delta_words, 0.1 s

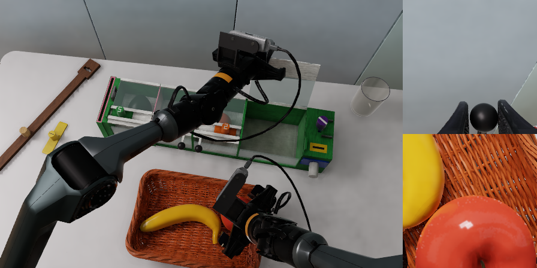R 82 878 202, -20 92 34, 59 -17 79, 94. L 136 715 527, 60 25 76, 79 -32 -52, 18. Camera 939, 0 91 41, 100 0 0

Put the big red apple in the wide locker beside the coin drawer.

R right 1 down 5 away 2 cw 1 close 1 L right 0 tipaway 0 close 6
